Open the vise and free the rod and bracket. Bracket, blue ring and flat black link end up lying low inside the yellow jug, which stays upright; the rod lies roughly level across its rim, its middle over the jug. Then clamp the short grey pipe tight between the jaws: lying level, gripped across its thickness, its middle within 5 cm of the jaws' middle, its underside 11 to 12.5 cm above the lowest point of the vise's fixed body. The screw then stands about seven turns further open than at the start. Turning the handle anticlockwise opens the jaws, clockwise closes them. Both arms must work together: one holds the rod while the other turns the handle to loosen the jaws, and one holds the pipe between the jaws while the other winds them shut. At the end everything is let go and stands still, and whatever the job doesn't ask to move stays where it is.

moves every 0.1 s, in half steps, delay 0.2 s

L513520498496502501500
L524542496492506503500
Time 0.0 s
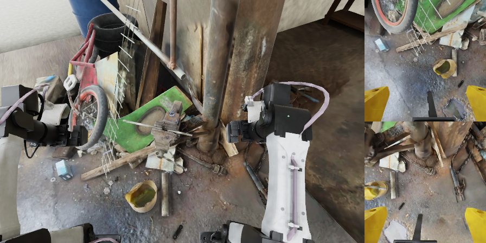C551 R555630338500588548600500502094 L408631336501589546600498502094

L536562493489508502500
L540564488491508504500
L540560485492506506500
L542560484490506507500
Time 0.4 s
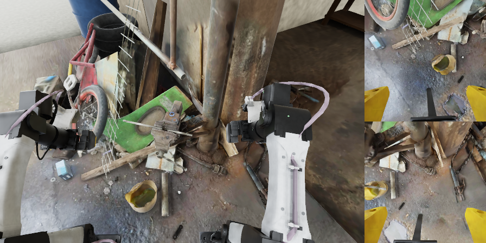C551 R555630338500588548600500502094 L412640336503592540600498498094

L540564485490506507500
L540566485489506505500
L524542489495502503500
L524540489495502503500
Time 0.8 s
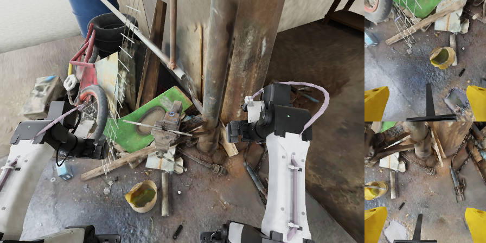C551 R555630338500588548600500502094 L420652334503594533600500491094

L532548490496504505500
L542562484492506506500
L527542487493504504500
L524542489493502504500
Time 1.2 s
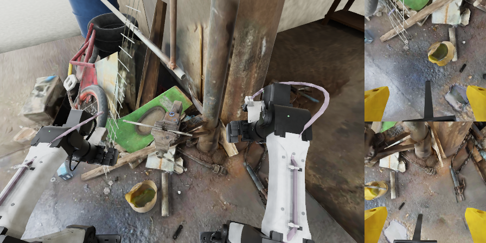C551 R555630338500588548600500502094 L426661332502596528599501487094

L530554492493504504500
L540572485489508505500
L527552487491504504500
L527550487492504506500
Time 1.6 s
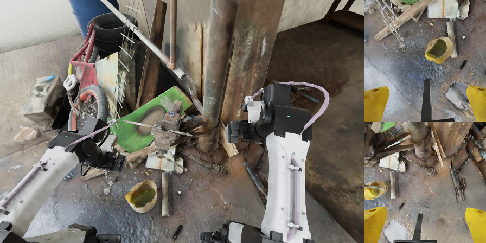C551 R555630338500588548600500502094 L431668331502597525599502484094

L533556488493504504500
L541572482489508505500
L525554483489504505500
L525552483492504506493
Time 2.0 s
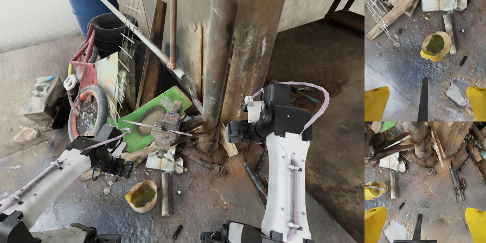C551 R555630338500588548600500502094 L438679329501598520598503478094

L533556485494504506493
L540570478490508507500
L525552481492504506500
L524550482492502506500
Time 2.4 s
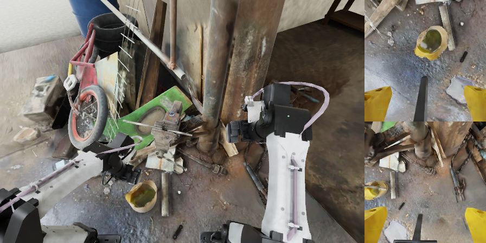C551 R555630338500588548600500502094 L444688326500599515596504473087

L532554483493504504500
L541570475492508506500
L523552477492504506500
L523550477493504504492
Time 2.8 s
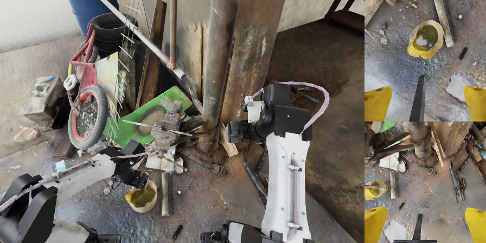C551 R555630338500588548600500502094 L450697324499599512595504469087

L533556481495506503492
L540570470492508506500
L523552473492504506500
L522550476493504504500
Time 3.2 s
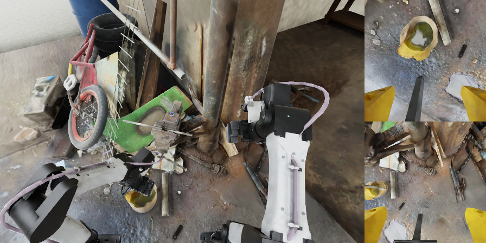C551 R555630338500588548600500502094 L456707321498600509593505464080

L532556479497506502500
L539570469493508504500
L522552471492504506500
L523552473493504504492
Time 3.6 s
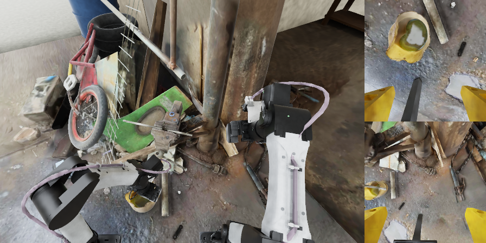C551 R555630338500588548600500502094 L462716318497600507592505460080

L532556476496504501492
L538570467494508502500
L524550474494504502500
L529548478496504501500
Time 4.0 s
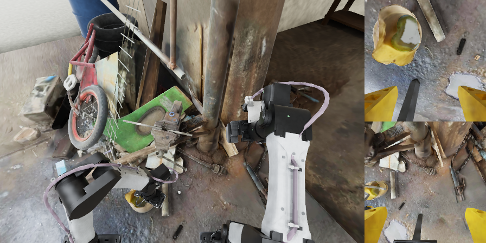C551 R555630338500588548600500502094 L467726314496600505590506456072

L538554482496504498500
L548568475494508499500
L539546483
L543546488499504496492
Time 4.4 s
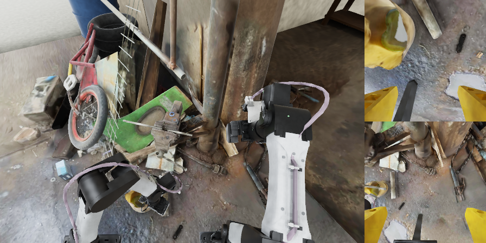C551 R555630338500588548600500502094 L470734310494600503588507453072

L549552491500504493492
L553570482498506497500
L537550483
L538550484498504497495
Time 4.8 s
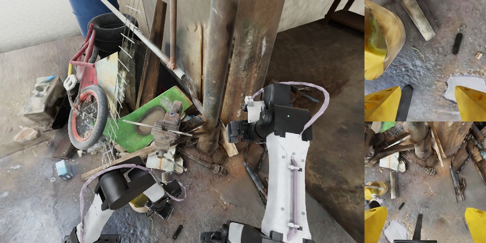C551 R555630338500588548600500502094 L476745306494600502586506449065

L547556488500504493495
L553572482498506494500
L533552481
L532552483498502497494
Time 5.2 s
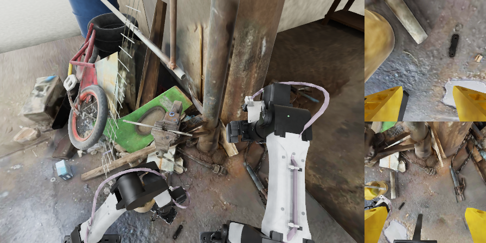C551 R555630338500588548600500502094 L481754304495600502584505446060

L540558485498502494494
L547576480498504494500
L531554482
L528556484498504497500
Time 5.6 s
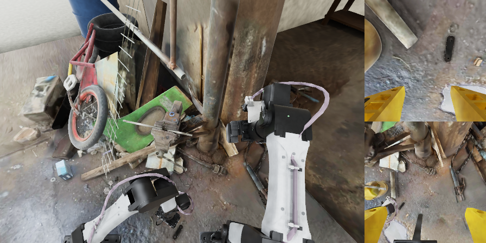C551 R555630338500588548600500502094 L486764301496600501583504444055

L536562485499504496500
L540578480498506494500
L525558481
L519554485
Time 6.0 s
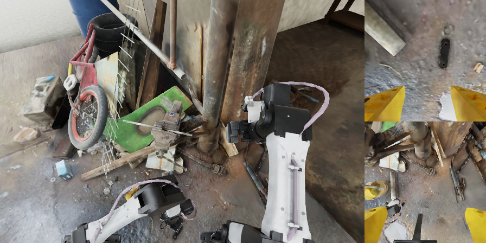C551 R555630338500588548600500502094 L490774298497600501581503442055

L523552492
L526556492
L517552489498502497500
L515544490
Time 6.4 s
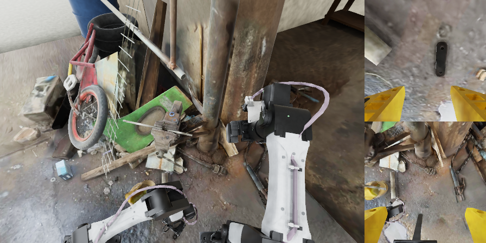C551 R555630338500588548600500502094 L492783296498600501581502441055

L513528494
L513524494
L512522497
L511524495
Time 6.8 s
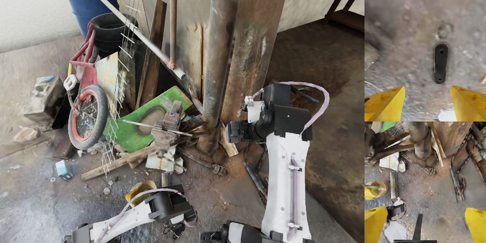C551 R555630338500588548600500502094 L493789295498600500580502441055

L507526496
L508526494
L509526496
L509520496
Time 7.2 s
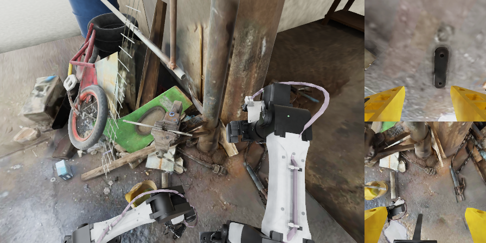C551 R555630338500588548600500502094 L493792295498600500580502441055

L509514496
L509510496
L509508496
L508508494
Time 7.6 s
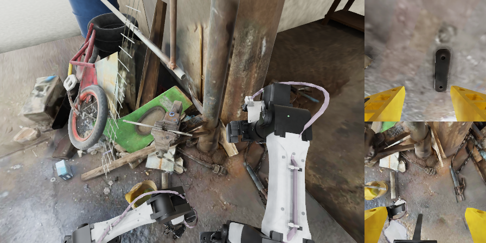C551 R555630338500588548600500502094 L493794295498600500580502441055

L508508494
L507508496
L507508496
L507508496
L507508496
L507508496
L507506496
L505504497
L503502498
hold
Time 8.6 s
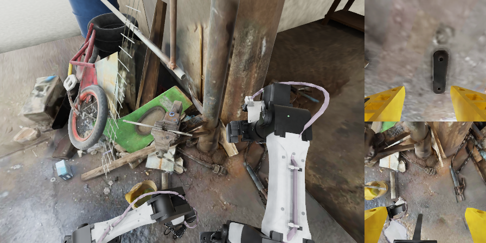C551 R555630338500588548600500502094 L494795295499600500580501440055

hold
L509514492
L515526483500498500500
L514532478
L508532480501496502500
